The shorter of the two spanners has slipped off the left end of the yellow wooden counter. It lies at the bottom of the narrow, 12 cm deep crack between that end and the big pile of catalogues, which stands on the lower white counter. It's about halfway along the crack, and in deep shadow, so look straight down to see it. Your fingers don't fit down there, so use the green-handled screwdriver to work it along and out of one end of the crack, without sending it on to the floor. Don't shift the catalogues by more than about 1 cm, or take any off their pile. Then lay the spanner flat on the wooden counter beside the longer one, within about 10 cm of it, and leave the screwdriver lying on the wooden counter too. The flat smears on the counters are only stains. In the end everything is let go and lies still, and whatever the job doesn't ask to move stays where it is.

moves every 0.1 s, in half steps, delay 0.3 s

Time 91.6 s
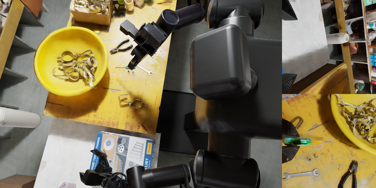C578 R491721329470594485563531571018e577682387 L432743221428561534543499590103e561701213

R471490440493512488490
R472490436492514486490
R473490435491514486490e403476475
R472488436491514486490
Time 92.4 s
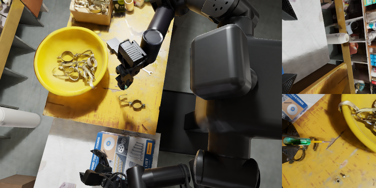C578 R482718302488596475583524550018e539673385 L432743221428561534543499590103e561701213

R475490434490516485490
R477494434489516483490
R473494433489516483490e454486445
R474494437490516485490e456482452
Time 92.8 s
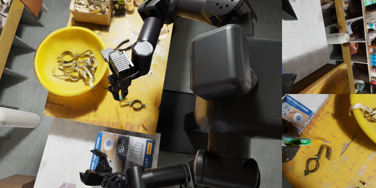C578 R477717289496595469590517539018e527672374 L432743221428561534543499590103e561701213

R471496440491516488490
R473502435491516486490
R479504438491514486490
R479510439491514486490e475488450
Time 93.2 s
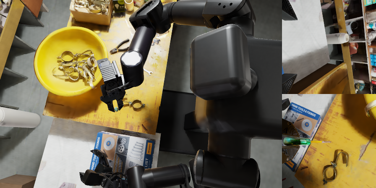C578 R472716277502593462596509527018e520672362 L432743221428561534543499590103e561701213

R481516443492512486490e479486455
R477512455496510491490
R485506467495508493490
R490506474495506493490
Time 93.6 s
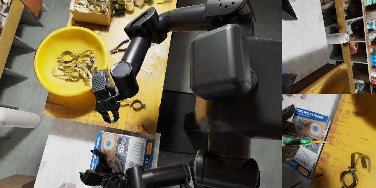C578 R468718264508589456598501518018e516672352 L432743221428561534543499590103e561701213

R492510478497506493490
R493510477498506494490
R495508481497504497490
R496506484497504497490
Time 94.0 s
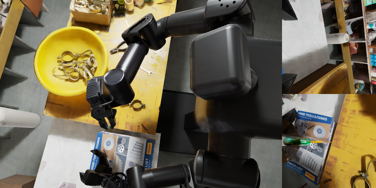C578 R466720258509588453599497513018e514671346 L432743221428561534543499590103e561701213

R496506489
R496504489499502496490
R496506489
R495504487499502496490
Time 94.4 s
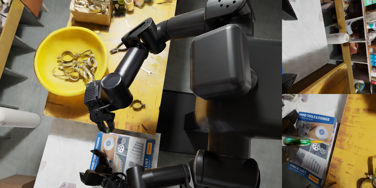C578 R465721255509587452599495511018e514671342 L432743221428561534543499590103e561701213

R497502493
R496500500
hold
hold
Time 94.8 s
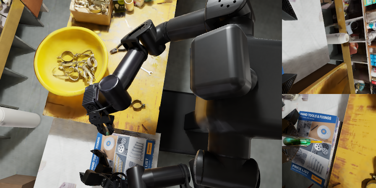C578 R464721252511586450599493510018e514671340 L432743221428561534543499590103e561701213

hold
R503508501
R505514502
R510528503
R514540503
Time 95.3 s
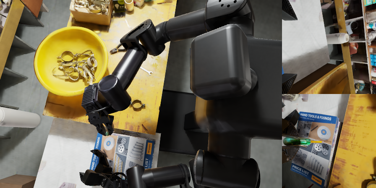C578 R464722252511586451599493510018e514671340 L432743221428561534543499590103e561701213

R517554504e527534498
R517564506e531538497
R519568506
R513568506
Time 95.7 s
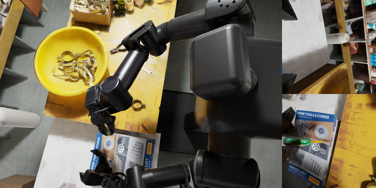C578 R465728253510587451599495510018e516674340 L432743221428561534543499590103e561701213

R505544509
R507538506
R504538505
R505544507
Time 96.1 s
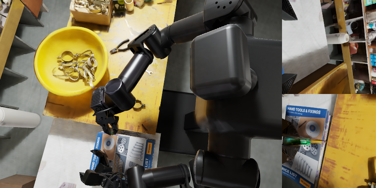C578 R468740254511586451599493510018e521679340 L432743221428561534543499590103e561701213

R506528504
R505522502e512512491
R503520501e512512491
R506522500
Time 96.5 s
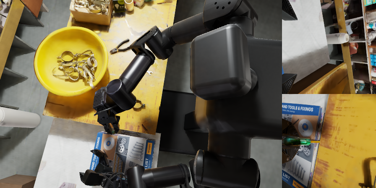C578 R468746255511586451599493510018e522681340 L432743221428561534543499590103e561701213

R505518502
R503516501
R501512502
R501512502
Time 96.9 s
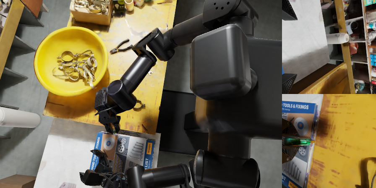C578 R468750255511586451599493510018e524682339 L432743221428561534543499590103e561701213

R503512501
R503512501
R502506499
hold
